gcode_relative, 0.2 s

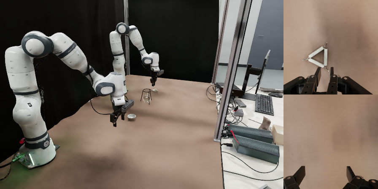R 340 -190 111, 0 0 -100, -15 -99 0, 88. L 331 687 81, -2 0 -100, -18 -98 0, 25. Camera 826 -1097 767, -31 86 -40, 94 33 0

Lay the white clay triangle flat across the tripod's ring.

T2 G91 G1 X0.2 Y0.0 Z-5.4 A0.0 B-0.3 C-0.1 S25.2
